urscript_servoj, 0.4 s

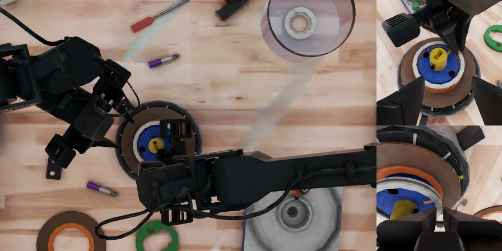R joints 9 122 94 -32 4 7, -76 58 92, -2 50 -87, -100 -2 1, 6. L joints 15 75 53 -33 33 40, -6 120 166, -40 -58 -71, -82 57 0, 44. Camera 4 6 856, 0 0 -100, 1 -100 0
servoj([0.1653, 2.1212, 1.6363, -0.5611, 0.0652, 0.1293]) # right
rq_move(234) # right
servoj([0.2645, 1.3168, 0.9176, -0.5740, 0.5721, 0.7045]) # left
rq_move(114) # left

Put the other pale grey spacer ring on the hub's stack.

servoj([0.1667, 2.1212, 1.6321, -0.5586, 0.0677, 0.1293]) # right
rq_move(196) # right
rq_move(115) # left
